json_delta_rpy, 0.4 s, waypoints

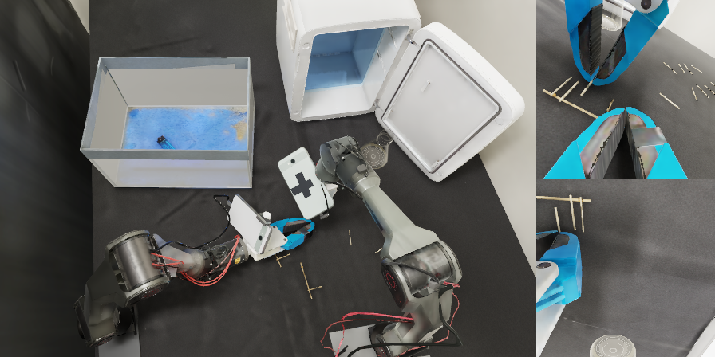R 331 -153 18, 4 7 -100, 89 44 7, 1. L 261 -132 19, 47 -80 -38, -69 -60 40, 0. Camera 20 -30 968, 36 1 -93, 7 -100 1

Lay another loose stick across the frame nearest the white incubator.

{"right": {"position": {"x": -3.3, "y": 13.7, "z": 3.8}, "rotation": {"roll": 1.1, "pitch": 0.2, "yaw": -1.0}, "grip": 0.00}, "left": {"position": {"x": 0.1, "y": 0.1, "z": 0.1}, "rotation": {"roll": 0.1, "pitch": -0.2, "yaw": 0.2}}}
